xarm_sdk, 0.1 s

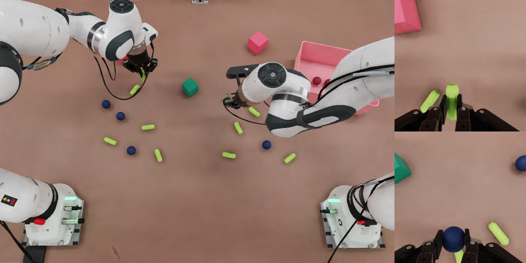R 366 -135 100, 26 11 -96, 20 -98 -6, 35. L 511 235 79, 0 0 -100, 2 -100 0, 17. Camera -107 9 1032, 36 1 -93, 1 -100 0
right.set_servo_cartesian([366.1, -135.1, 100.4, -176.4, -15.9, 10.5])
right.set_gripper_position(334)
left.set_servo_cartesian([511.4, 235.4, 78.9, -179.9, 0.1, 1.2])
left.set_gripper_position(165)

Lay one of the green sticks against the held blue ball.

right.set_servo_cartesian([380.6, -91.6, 87.0, -176.0, -17.0, 11.9])
right.set_gripper_position(3)
left.set_servo_cartesian([511.4, 217.6, 71.1, -180.0, 0.1, 0.9])
left.set_gripper_position(0)
